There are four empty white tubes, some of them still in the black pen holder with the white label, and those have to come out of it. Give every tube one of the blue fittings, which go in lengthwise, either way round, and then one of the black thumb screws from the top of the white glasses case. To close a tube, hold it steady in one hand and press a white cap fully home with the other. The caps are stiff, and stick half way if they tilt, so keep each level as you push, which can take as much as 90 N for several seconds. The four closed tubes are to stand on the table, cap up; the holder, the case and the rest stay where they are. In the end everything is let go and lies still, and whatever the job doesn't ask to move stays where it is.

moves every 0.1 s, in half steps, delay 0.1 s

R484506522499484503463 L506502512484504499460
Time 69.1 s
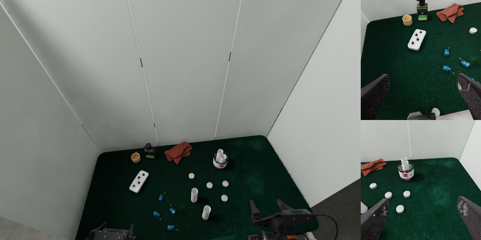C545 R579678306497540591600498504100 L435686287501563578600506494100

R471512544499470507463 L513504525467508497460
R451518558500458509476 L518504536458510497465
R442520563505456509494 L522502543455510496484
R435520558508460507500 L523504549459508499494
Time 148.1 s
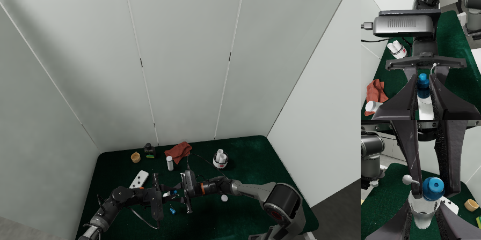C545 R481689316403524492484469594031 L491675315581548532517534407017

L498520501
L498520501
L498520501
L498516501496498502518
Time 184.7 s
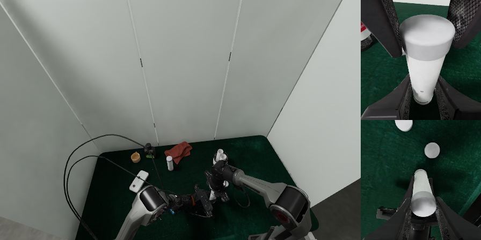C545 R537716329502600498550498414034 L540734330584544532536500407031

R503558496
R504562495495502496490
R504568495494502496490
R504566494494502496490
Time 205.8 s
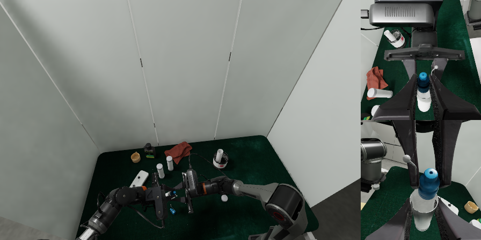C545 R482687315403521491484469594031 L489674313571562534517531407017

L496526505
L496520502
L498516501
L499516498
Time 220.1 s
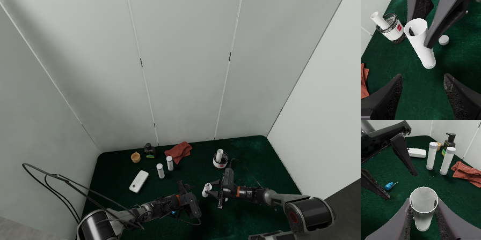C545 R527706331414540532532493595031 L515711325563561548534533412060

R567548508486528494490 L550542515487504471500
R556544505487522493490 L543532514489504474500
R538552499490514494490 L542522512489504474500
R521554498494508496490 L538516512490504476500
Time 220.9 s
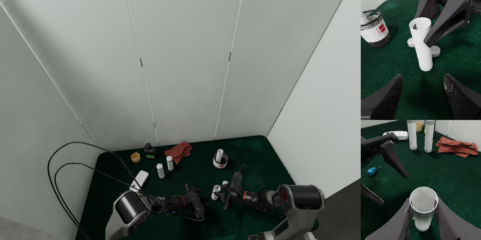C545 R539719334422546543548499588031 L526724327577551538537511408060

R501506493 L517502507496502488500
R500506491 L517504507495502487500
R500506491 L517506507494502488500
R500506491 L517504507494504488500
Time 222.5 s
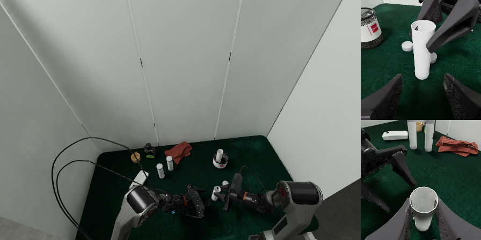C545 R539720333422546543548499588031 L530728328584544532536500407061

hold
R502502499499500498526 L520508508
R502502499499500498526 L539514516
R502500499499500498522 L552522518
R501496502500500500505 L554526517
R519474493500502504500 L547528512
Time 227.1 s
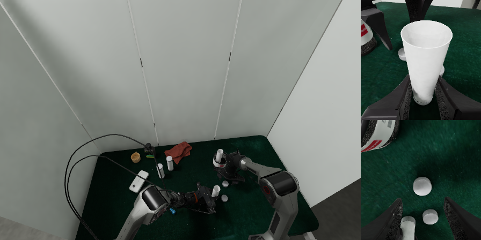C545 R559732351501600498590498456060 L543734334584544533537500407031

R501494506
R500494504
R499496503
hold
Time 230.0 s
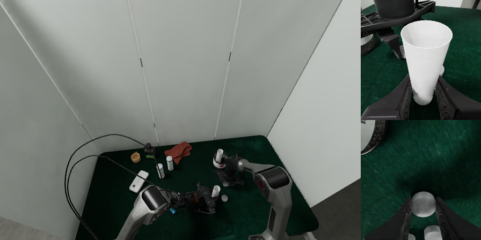C545 R560740351501600498588499453034 L543734334584544533537500407031

R450370472517518503490
R448368464518522504490
R451372448517526507490
R454374440515528508490
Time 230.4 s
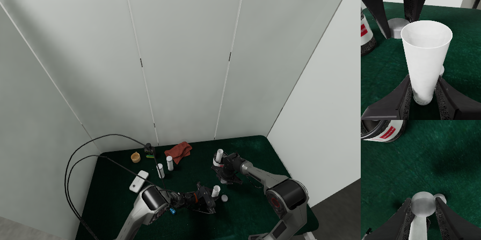C545 R552721347500600507583504444034 L543734334584544533537500407031

R458408439503530505490
R464442447495530503490
R468466456489526501490
R477476469492518502490
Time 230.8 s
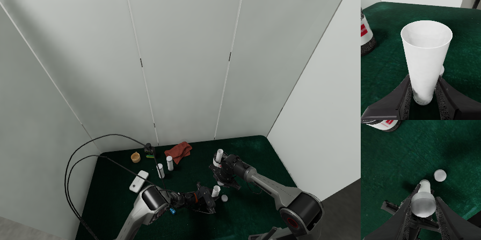C545 R546708338499600509573507432034 L543734334584544533537500407031

R480490479492512502490
R483502484492508502490
R485508488491506500490
R485510488491506500490
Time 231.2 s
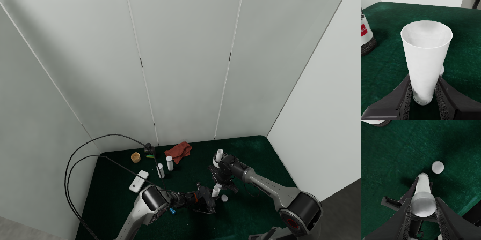C545 R543708335500600506568504427034 L543734334584544533537500407031

R486510489491506500490
R484510490491506500490
R484510490491506500490
R484506490491504500490
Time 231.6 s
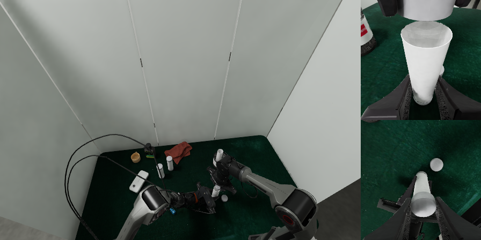C545 R542711334501600502566501425034 L543734334584544533537500407031

R487500493494502501490
R490496494
R492494493
R493494495
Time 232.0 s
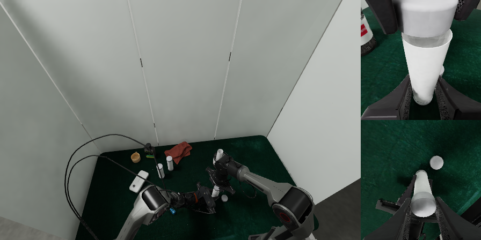C545 R541712334501600500565499424034 L543734334584544533537500407031

R493494495
R495496494
R497498495
hold
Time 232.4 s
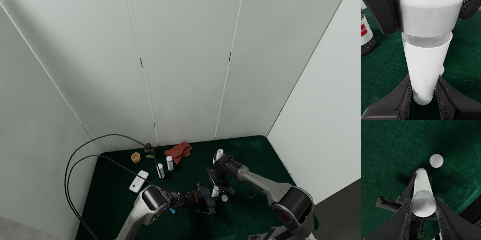C545 R541712333501600499565498424034 L543734334584544533537500407031

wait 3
R500502500
R501504502
R501506502
R501510502
R500512500
R500514500
R501512502
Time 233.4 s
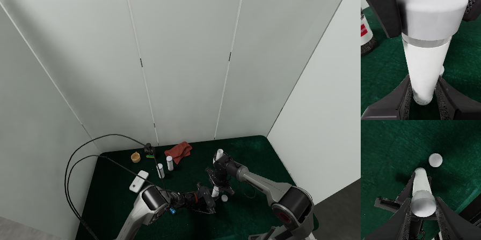C545 R541712333501600498565497424034 L543734334584544533537500407031

R501510502
R501508502
R500508500
R500508500
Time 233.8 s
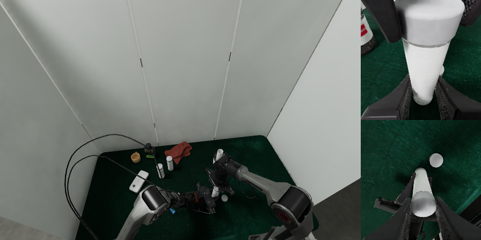C545 R541713333501600498565498424034 L543734334584544533537500407031

R500506500
hold
hold
hold
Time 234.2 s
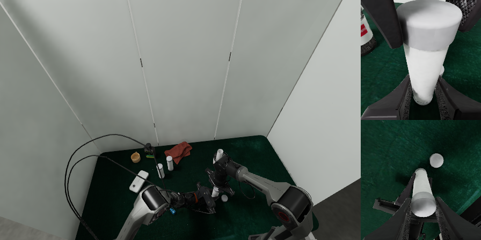C545 R541713333501600498565498424034 L543734334584544533537500407031

hold
R500504500
R500508500
R500516500
R502520499
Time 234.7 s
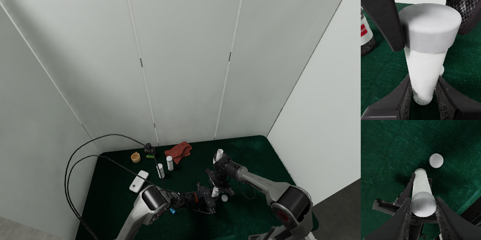C545 R541714333501600498565498424034 L543734334584544533537500407031

R502516499
R504524498
R504532498
R504530498
R503536496496500497490
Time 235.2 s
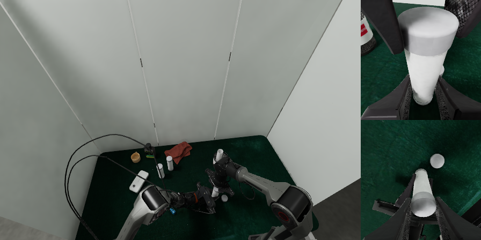C545 R541715333501600499565499424034 L543734334583544533537500407031

R502542499
R504540498
R503546496
R503550496
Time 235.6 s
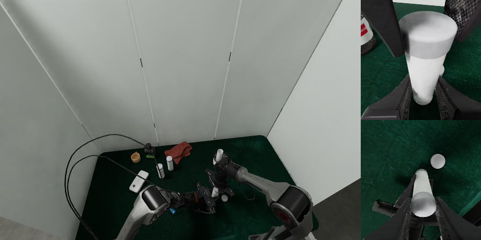C545 R541715333500600499565500424034 L543734334583544533537500407031

R504546498
R502550499
R504556498495500496490
R504554498495500496490
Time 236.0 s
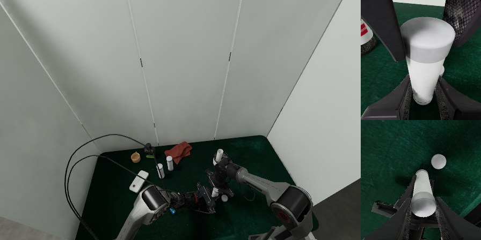C545 R540717333500600500565500424034 L543734334583544533537499407031

R503558496494500496490
R503566496493500495490
R503566496493500495490
R503572496493500495490
R500500500500500500490
hold
R503510496
R503516496
R503506496496500497524
R503498496496500497524
R503500496496500497520
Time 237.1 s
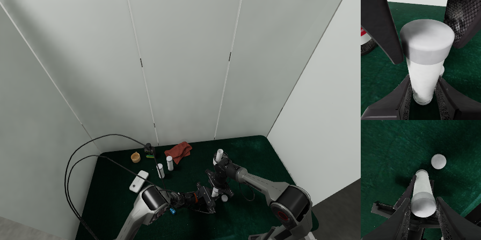C545 R541717333500600499565499424053 L543734334583544533537500407031

R500496500
R502468508504496503500
R503440514509490504500
R506436526519480511500
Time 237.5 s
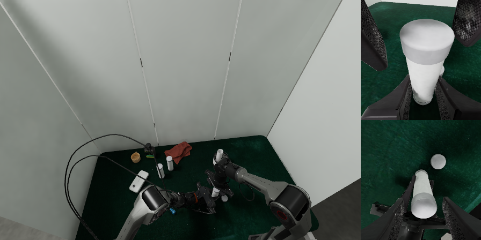C545 R540716333500600499565500424056 L543734334583544533537500407031

R511442535528472515500
R516460544534468514500
R516474545540466513500
R517480547543466510500
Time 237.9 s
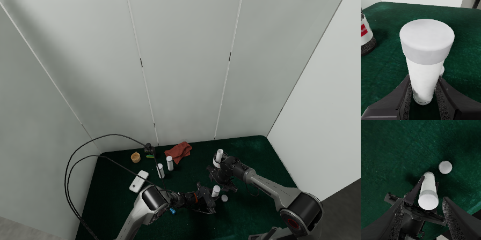C545 R542709337492599511574513434056 L543734334583544533537500407031

R521480550544466507500
R522478552544466502494 L497476508500498500490
R523478553545466500494 L492450515500496500490
R521480550543468496500 L479450542500486500490
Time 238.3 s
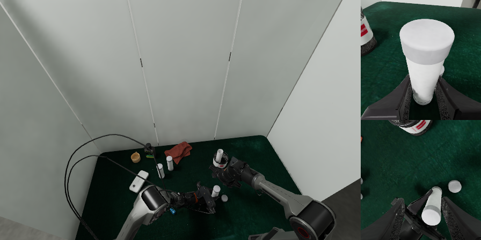C545 R544708344484594529583528452053 L543733334583545533537500407031

R520480548541470493500 L467458564502476499490
R515480539535476493500 L464476570500474500490
R515482537534476492500 L459486577500472500490
R515482537533476490500 L457488583502470499490
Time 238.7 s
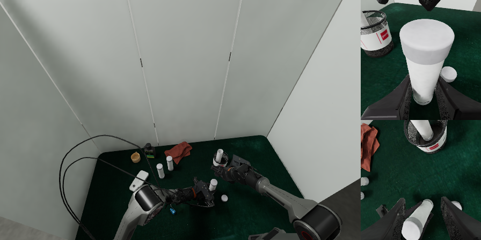C545 R547708350482588543590533471051 L539729341579546541546500411031

R515482537531478491500 L460484581504472498490
R515480539533478490500 L461482587505470497490
R515480539533476490500 L460484590505470497490
R515482537532478488500 L462486584504472498490
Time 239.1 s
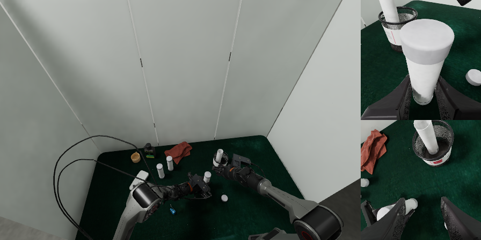C545 R549708354480583552594532485051 L532728352571547552559501419031

R515482539532478488500 L458492584503472496490
R516484541533476485500 L456498585501472497490
R515486539530478485500 L459498582501472497490
R514490540530476485500 L455496584501472497490
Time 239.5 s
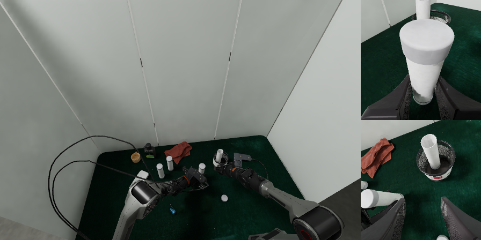C545 R552707360478575562596527501051 L525728365563546563570501429031

R514496540528476484500 L454496586503472496490
R513496538526476485500 L456496581503474496490
R514498545528472484500 L470512556503482496490
R515500551532470484500 L485528532502490499490
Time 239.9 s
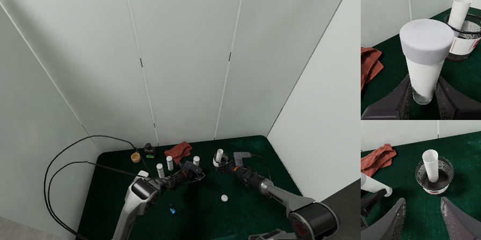C545 R554708365476569569597519515051 L518729376554545571579501439031

R515502555533466485500 L497534515
R513502556533464485500 L500526513
R507498539524472490500 L503506514506498495490
R504498534521474492500 L502502513
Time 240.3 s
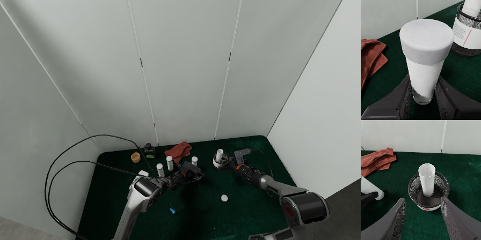C545 R557710373469560574594509532051 L516734378552546572581501441031

R505498536520476494500 L500502509
R507498537521474496500 L499502507
R503494528517480498500 L499502507
R502492521515482499500 L499502507
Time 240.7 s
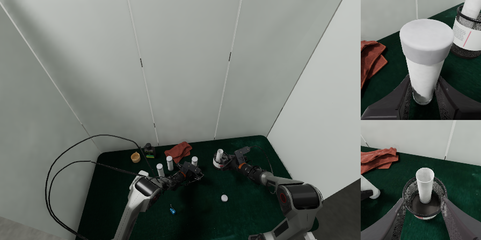C545 R558713378461555573589504545051 L517734378553544573581501441031

R503494519513482500500 L501502506
R507498519513482500500 L500502504
R506498517513482500500
R505498515513482500500
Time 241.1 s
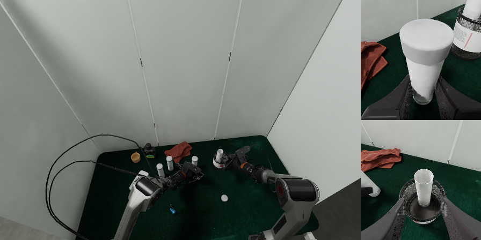C545 R559715379455552572586503551051 L517734379552544573581501441031

R505496515512484501500
R504492512509490500500
R500488509508494498500
R500486509506496499500
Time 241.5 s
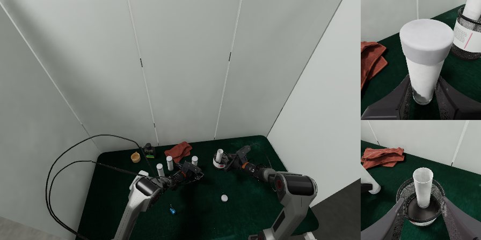C545 R560716380450550570582502557051 L517734379552543573581500442031

R500486509506498499500
R500486509506498499500
R501490506
R502492504
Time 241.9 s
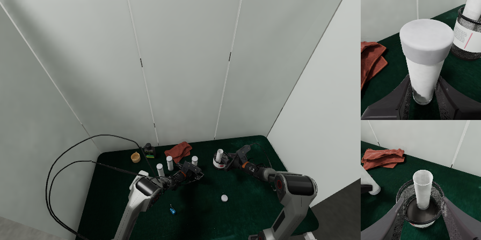C545 R560715381450549571582501557051 L517734379552543573581500442031

R502496504
hold
hold
hold
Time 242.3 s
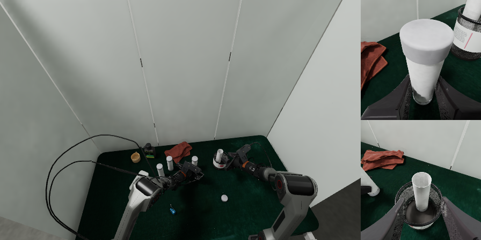C545 R560714381450549571582501557051 L517734379552543573581500442031

hold
L500500500499500503527
L499500498499500503527
L500500500498500501523
L501494502
L501492502
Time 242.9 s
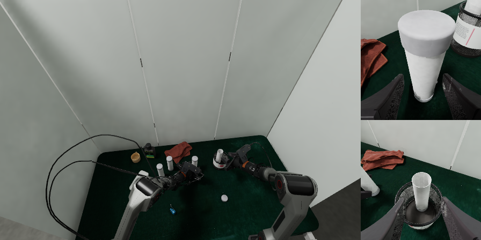C545 R560714381450549571582500558051 L517735379552545573581501442057

L503492501
L503492501
L490476480501502502500
L475462459
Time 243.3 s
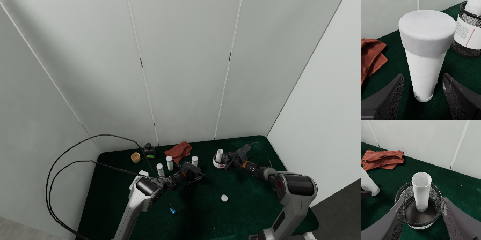C545 R560714381450549571582500558051 L516735379552545573581501442057

L466462437499510516500
L463468427497516529500
L468482429496522540500
L470496432495524543500
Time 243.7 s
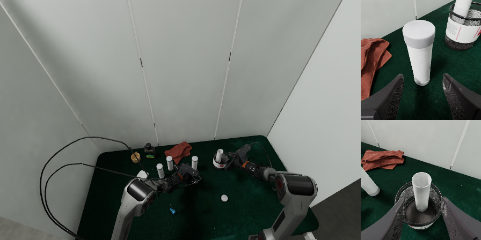C545 R560714381450549571582500558051 L511729370551551570578506438057

L474506435494526546500
L475510434494526546500
L476508436494528546500
L476508436493528544500
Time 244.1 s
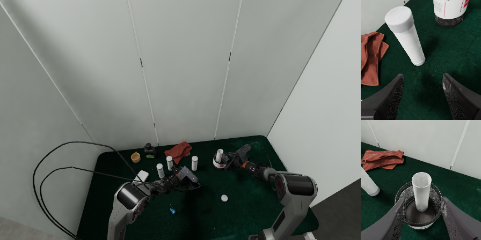C545 R560714381450549571582500558051 L507729361546564561567521428057

L474508437493530544492
L474510437495530543492
L474510437496532545500
L473510438496532545500
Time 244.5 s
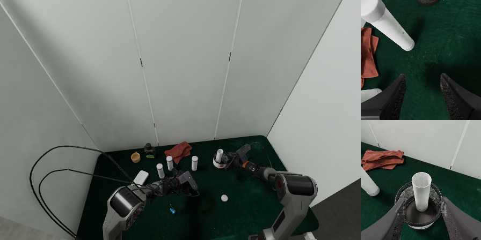C545 R560714381450549571582500558051 L503729351538577551546532418050

L474508439495532543500
L472508440494532541500
L473508442494532541500
L474508444493530539500
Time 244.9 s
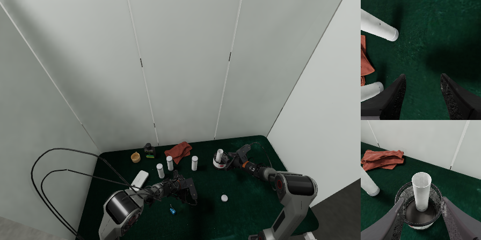C545 R560714381450549571582500558051 L500730344529585545526538411050

L475506446493530539500
L475504450495532538500
L476500454495532538500
L480498456497532538500
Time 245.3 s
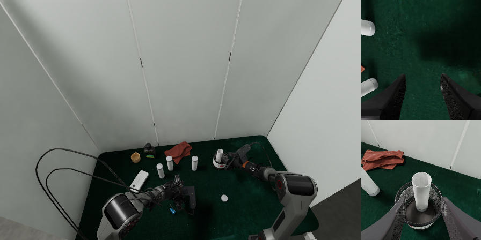C545 R560714381450549571582500558051 L496731336517592536504536407050

L481498458496534536500
L481500458494534537500
L479500459494534537500
L479498459494532537500
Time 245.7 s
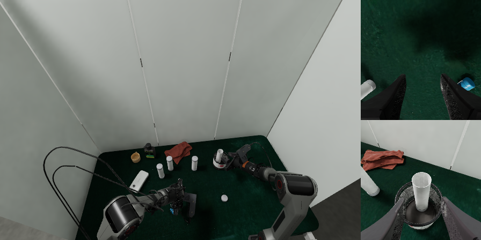C545 R560714381450549571582500558051 L493731329505595531481532407050

L477500460495532538500
L476500461493532539500
L475502464493532539500
L473504464491532540500
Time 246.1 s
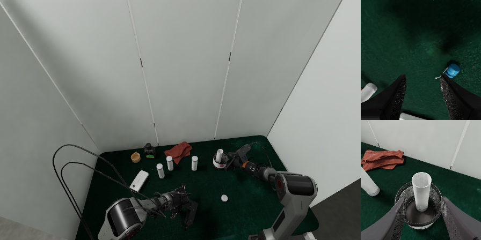C545 R560714381450549571582500558051 L491731323493596529461524411050

L478504475495524530500
L479502477494522528500
L480500479496520527500
L480500479496520527500
